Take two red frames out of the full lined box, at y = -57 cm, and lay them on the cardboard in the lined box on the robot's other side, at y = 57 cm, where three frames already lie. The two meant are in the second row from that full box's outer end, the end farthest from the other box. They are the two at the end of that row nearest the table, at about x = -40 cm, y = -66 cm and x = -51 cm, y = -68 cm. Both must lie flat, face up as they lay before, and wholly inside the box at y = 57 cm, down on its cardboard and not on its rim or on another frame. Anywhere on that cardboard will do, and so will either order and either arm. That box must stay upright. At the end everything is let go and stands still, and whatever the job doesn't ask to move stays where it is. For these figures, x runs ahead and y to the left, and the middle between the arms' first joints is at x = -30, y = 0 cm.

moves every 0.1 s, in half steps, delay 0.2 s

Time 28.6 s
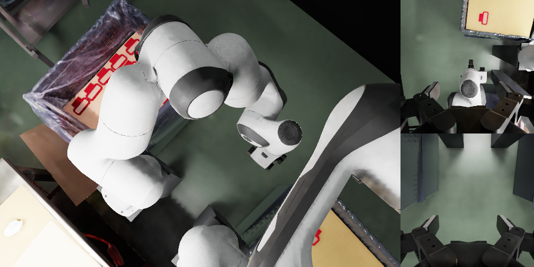C579 R558780288499600499426500567085e491628307 L580643269503600501433503426085e498606184

R448496547500488500500
R448496547500484500500
R450496546499484499500
R447498543500484500500
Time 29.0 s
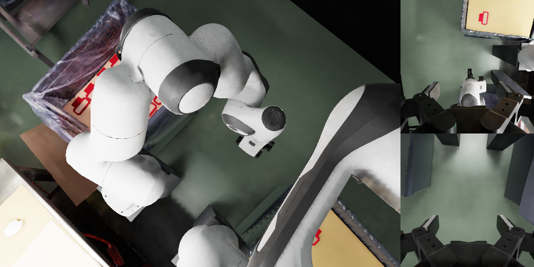C579 R548779299499600500419499559085e485625308 L580643269503600501433503426085e498606184

R447498545500482500500
R447498545500482500500
R447498543499482499500
R446498541500480500500
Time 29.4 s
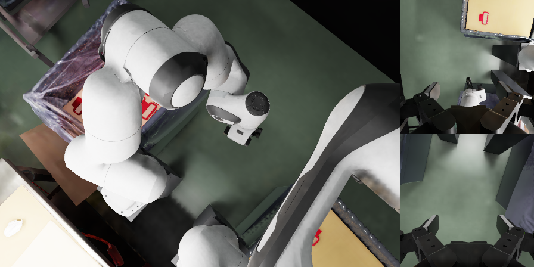C579 R535779310499600499411499546085e478622309 L580643269503600501433503426085e498606184

R445498544501480499500
R447498543501480499500e467492508
R446500541500478500500e464496511
R444500543500478500500
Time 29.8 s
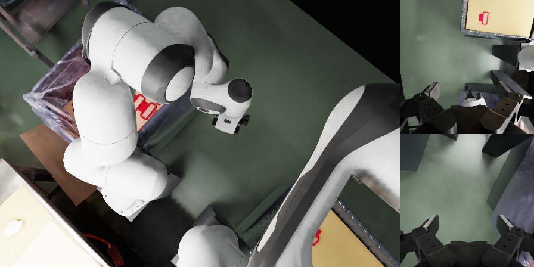C579 R525778318499600500406499533085e473620310 L580643269503600501433503426085e498606184

R447500540500478500500
R446500538501478499500
R443502538500478500500
R441502540499478499500
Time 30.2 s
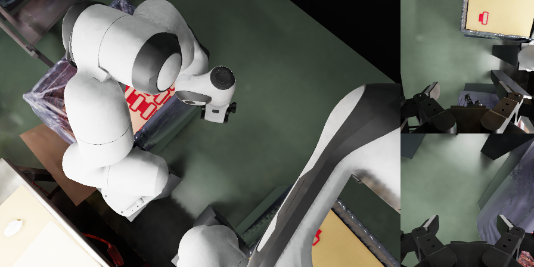C579 R513779327499600499401499517085e466619311 L580643269503600501433503426085e498606184

R443502538500476500500
R443502538501476499500
R446502536500478500500
R444504537500478500500
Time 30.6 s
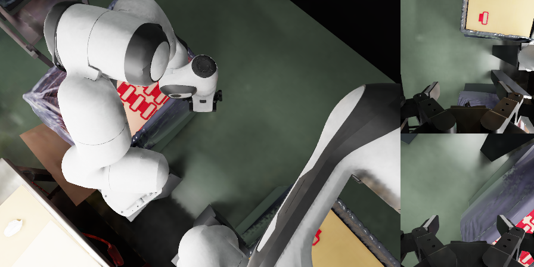C579 R501779335499600499400499498085e460619313 L580643269503600501433503426085e498606184

R440506538500476500500
R442508537500478500500
R444510534499478499500
R442510537499478499500
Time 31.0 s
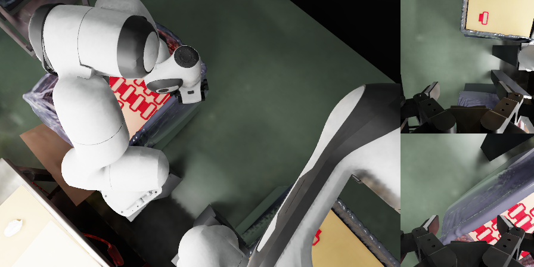C579 R488780343499600499402499480085e454619314 L580643269503600501433503426085e498606184

R442510537501478499500
R443512535500478500500
R446516533500480500500
R443518533500480500500
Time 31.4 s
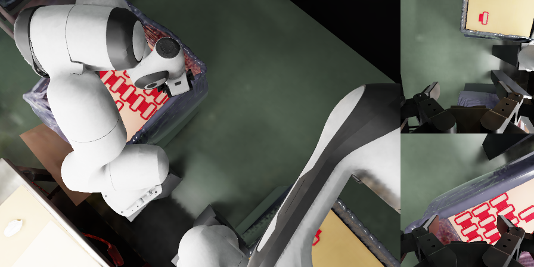C579 R476782350499600499407499464085e448621316 L580643269503600501433503426085e498606184

R442522534500480500500
R445526531499480499500
R446528533499480499500
R443530530500482500500
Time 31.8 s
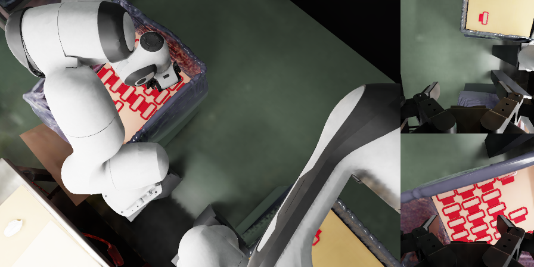C579 R463785357499600499414499449085e443624320 L580643269503600501433503426085e498606184

R446532530501484499500
R449536527501484499500
R448540529500484500500
R446542527500486500500
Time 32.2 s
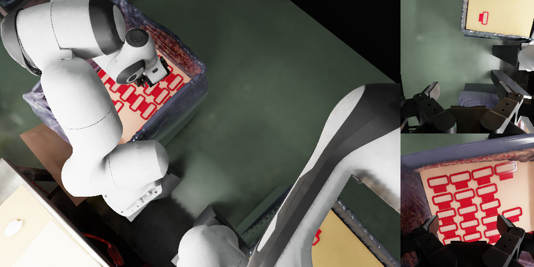C579 R452792363500600499422499438085e437630324 L580643269503600501433503426085e498606184

R452544527500486500500
R452548525500486500500
R452550525500488500500
R455548525501490499500
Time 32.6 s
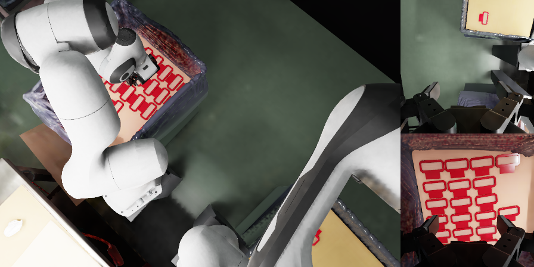C579 R439801368499600499431499428085e430639330 L580643269503600501433503426085e498606184

R454550523501492499500
R452550522500492500500
R455552522500494500500
R455550522500496500500
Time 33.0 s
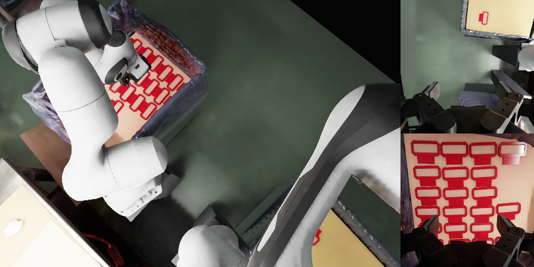C579 R429811372500600499436499423085e424649334 L580643269503600501433503426085e498606184

R454550520
R452550522500496500500
R454552523
R455552522
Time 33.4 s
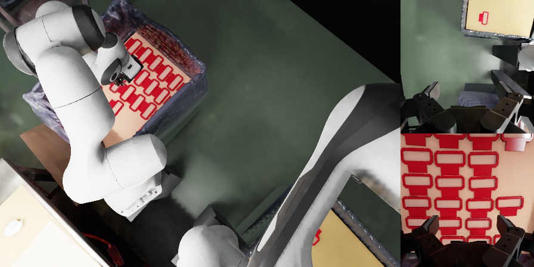C579 R420820376500600499438499421085e418658335 L580643269503600501433503426085e498606184

R456552520
R452550519
R452552519e457560485
R454552520
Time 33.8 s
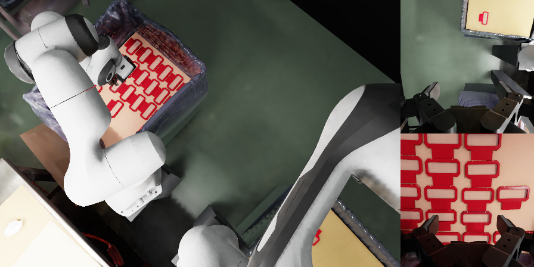C579 R409832380499600499439499421085e410671334 L580643269503600501433503426085e498606184

R452552522
R452550522
R454550520
R459550518
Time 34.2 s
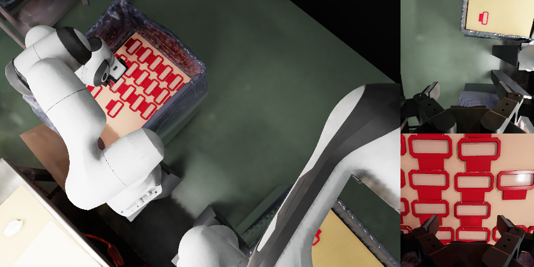C579 R400841383499600499439499421085e403681332 L580643269503600501433503426085e498606184

R467546514
R475538512
R480528510
R483522508
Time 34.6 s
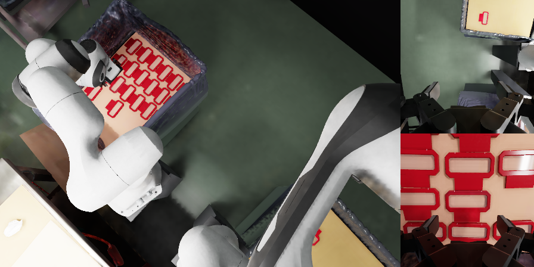C579 R392851386500600499439499421085e400694328 L580643269503600501433503426085e498606184

R488518505
R493516504
R496514504
R496514504
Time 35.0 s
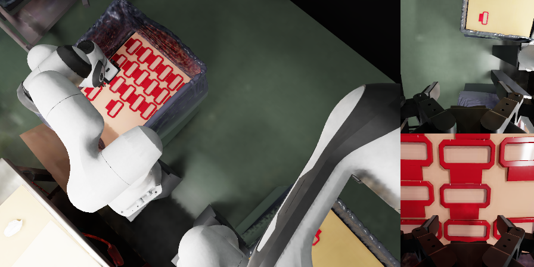C579 R389855387499600499439499421085e399699327 L580643269503600501433503426085e498606184

R496516504
R494516503
R497514503
R497508503
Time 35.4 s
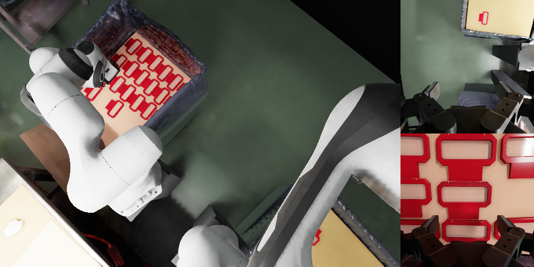C579 R388857387499600499439499421085e399702326 L580643269503600501433503426085e498606184

hold
hold
hold
hold
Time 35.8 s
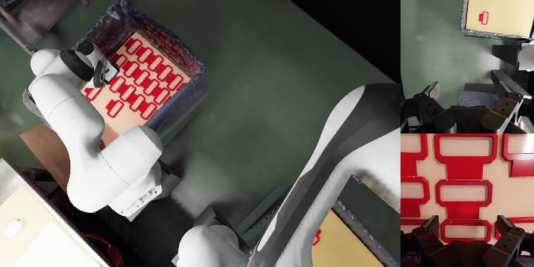C579 R387858388499600499439499421085e399703326 L580643269503600501433503426085e498606184

hold
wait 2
R501514501
R501524501
R501530501
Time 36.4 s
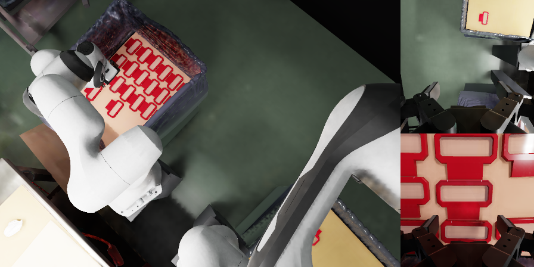C579 R387859388500600499439499421085e400704325 L580643269503600501433503426085e498606184

R500522503
R498514504
R500512503
R501510501500502500500
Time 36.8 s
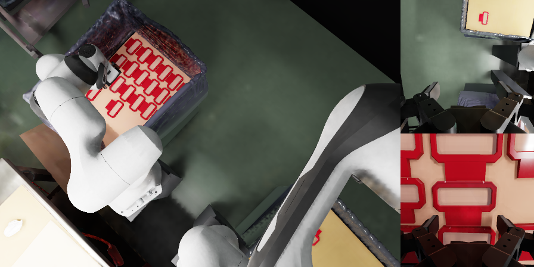C579 R387864388500600499439499421085e401710324 L580643269503600501433503426085e498606184

R501512501
R500512503
R500512503e515510508
R500506503e512504508
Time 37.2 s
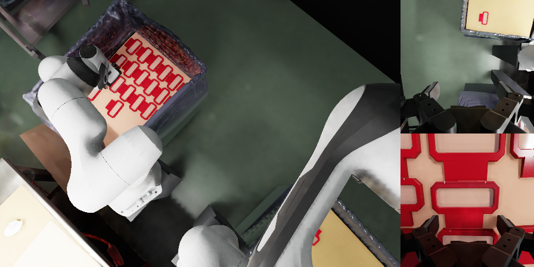C579 R388867388500600499438499421085e402712324 L580643269503600501433503426085e498606184

hold
hold
R497498497
hold
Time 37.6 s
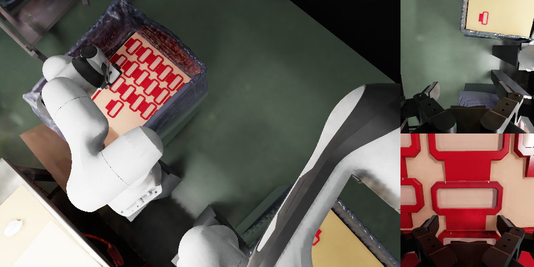C579 R388867388500600499438499421085e404714325 L580643269503600501433503426085e498606184

hold
hold
hold
hold
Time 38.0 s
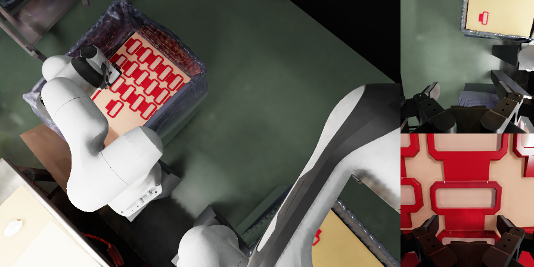C579 R388867388500600499438499421085e403713325 L580643269503600501433503426085e498606184

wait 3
R500494500500500500460
R500488503500500500460
R500488503500500500460
R500492503500500500460
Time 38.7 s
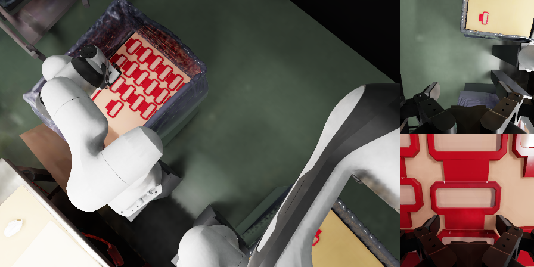C579 R388867388500600499438499421078e403713325 L580643269503600501433503426085e498606184

R501500499500500500460
R500500500500500500460
R501502499500500500460
R500502500500500500460
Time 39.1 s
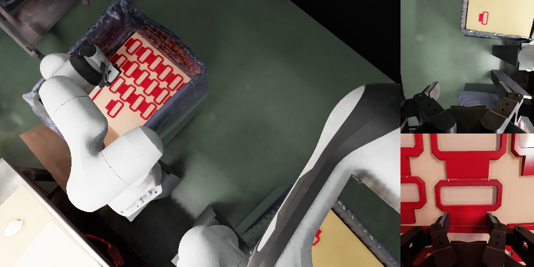C579 R387865389500600499438499421053e403711325 L580643269503600501433503426085e498606184

R500500500500500500460
R500492500
R500484500
R500466500
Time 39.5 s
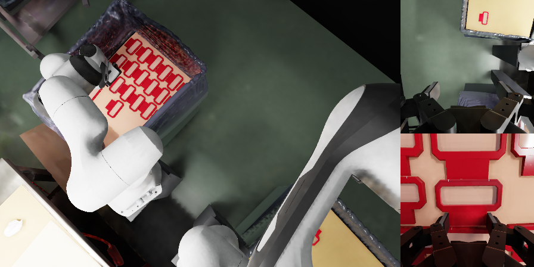C579 R388865389500600499438499421053e403710326 L580643269503600501433503426085e498606184

R501456499
R516438494
R527428491
R549412485
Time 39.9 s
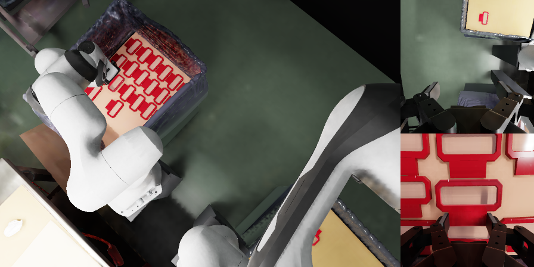C579 R388858389500600499438499421053e402702327 L580643269503600501433503426085e498606184

R557404483
R568404479
R565406479
R563408478
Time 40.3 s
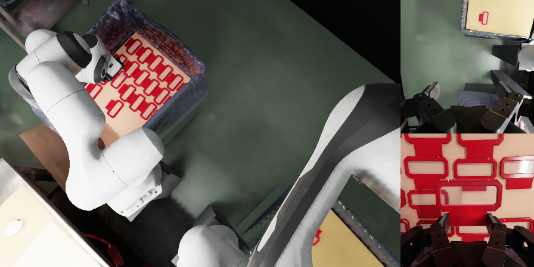C579 R398840387500600499438499421053e403682331 L580643269503600501433503426085e498606184

R565408476
R565408476
R563408478
R562408476
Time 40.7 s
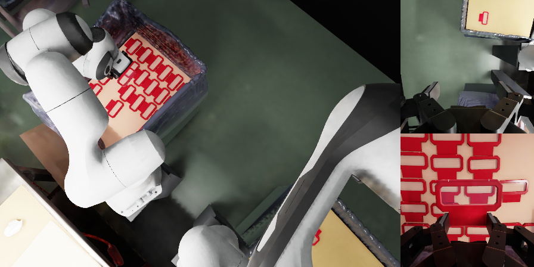C579 R412821383500600499438499421053e411661333 L580643269503600501433503426085e498606184

R562410476
R564420475
R564430475
R564440475
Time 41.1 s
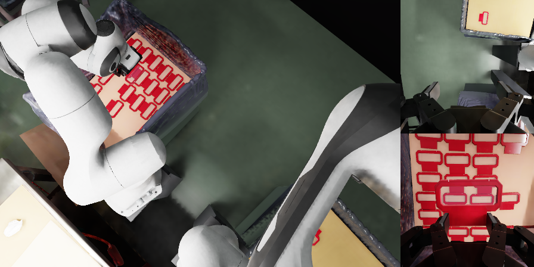C579 R427800378500600500438500421053e421641328 L580643269503600501433503426085e498606184

R564446475
R559456473
R558462475
R536476483
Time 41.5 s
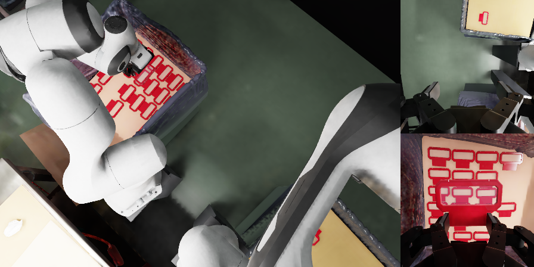C579 R440789372500600500438500421053e428631323 L580643269503600501433503426085e498606184

R539478484
R541480479
R542482481
R532484487
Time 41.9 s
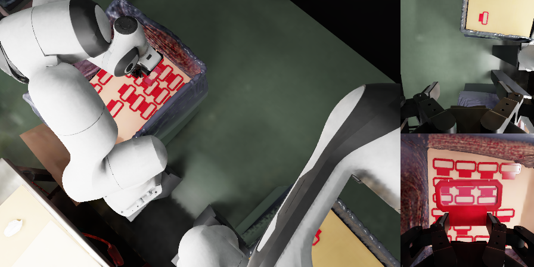C579 R447785369500600499438499421053e432626320 L580643269503600501433503426085e498606184

R523490490
R529490484
R527490489
R516492494
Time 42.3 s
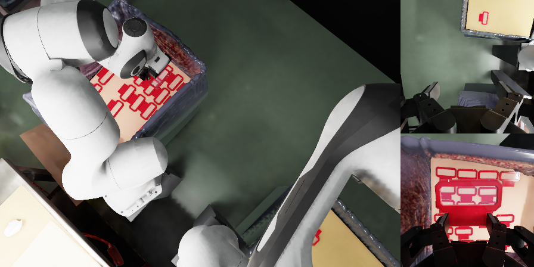C579 R454782366500600499438499421053e436623318 L580643269503600501433503426085e498606184

R510496493
R512496495
R516494494
R514494495
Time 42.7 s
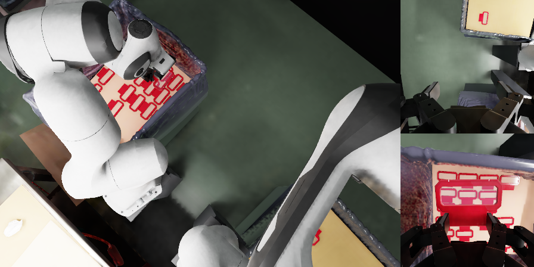C579 R458781364500600499438499421053e439622317 L580643269503600501433503426085e498606184

R513496494
R507498496
R504498499
hold
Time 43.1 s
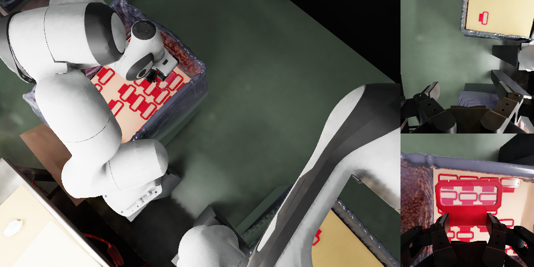C579 R461781363500600499438499421053e440621316 L580643269503600501433503426085e498606184

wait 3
R516496491
R535492482500504500490
R555488472500506500490
R561486469500506500490
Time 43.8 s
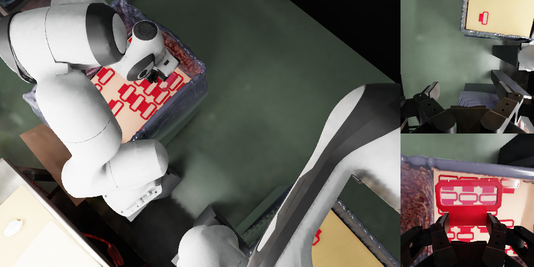C579 R463780361500600499438499422053e441620316 L580643269503600501433503426085e498606184

R561488466500506500490
R560488465500506500490
R560490465500508500490
R558490463500510500490
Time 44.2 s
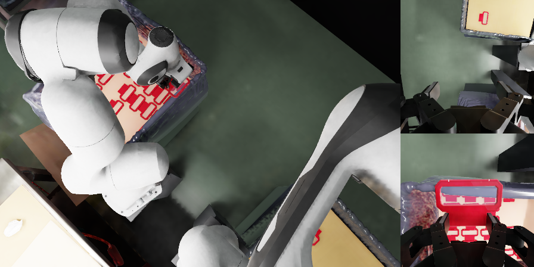C579 R475778355500600499434499425052e447618313 L580643269503600501433503426085e498606184

R557490462500512500490
R557490462500512500490
R557490462501512501490
R556494463501512501490
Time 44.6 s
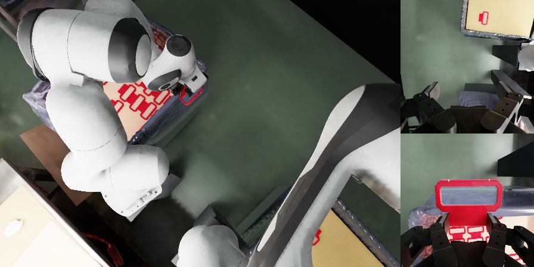C579 R488776347500600499428500430052e453616310 L580643269503600501433503426085e498606184

R557494462500514500490
R556494460499516501490
R552494459499516501490
R555494456501516501490
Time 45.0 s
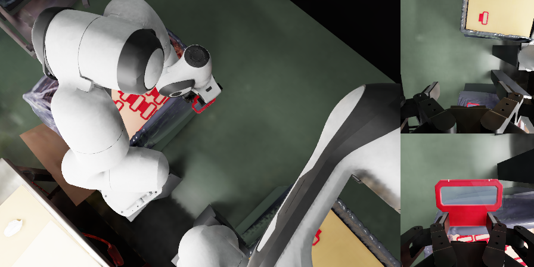C579 R500774338500600499421500438052e459615307 L580643269503600501433503426085e498606184

R555496456500516500490
R555496456500518500490
R552496459500518500490
R553498457501520501490
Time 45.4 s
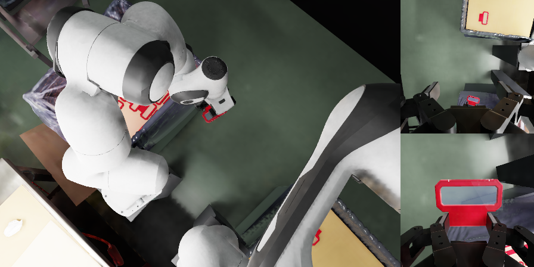C579 R511773329500600499414499449052e464614305 L580643269503600501433503426085e498606184

R555500453501520501490
R555500453500520500490
R552502453500520500490
R548502454500520500490
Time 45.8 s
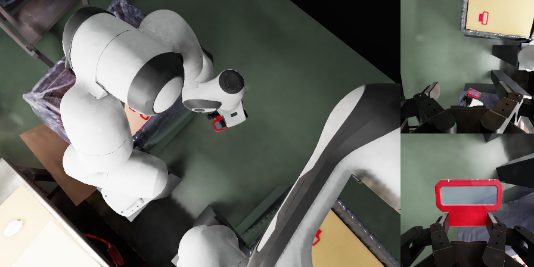C579 R524772318500600499406500465052e470614303 L580643269503600501433503426085e498606184

R551502452500522500490e521512508
R552504450500522500490e521512508
R549504453500520500490
R549504450500520500490
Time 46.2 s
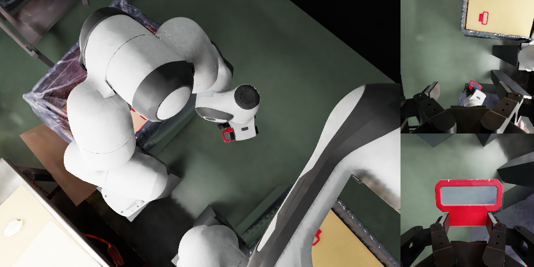C579 R532772309500600499402500479052e474616302 L580643269503600501433503426085e498606184

R549504447500522500490
R548506449500522500490
R545506448499522501490
R545506448500522503490
